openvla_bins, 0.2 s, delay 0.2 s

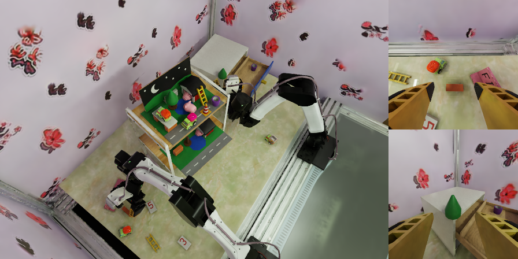R 141 -223 1124, -15 -88 45, 99 -13 7, 70. L -264 295 942, -42 85 32, -80 -52 31, 72. Camera 1024, 0 -52 -86

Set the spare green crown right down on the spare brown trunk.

128 128 128 128 128 128 194 128 128 128 128 128 128 195
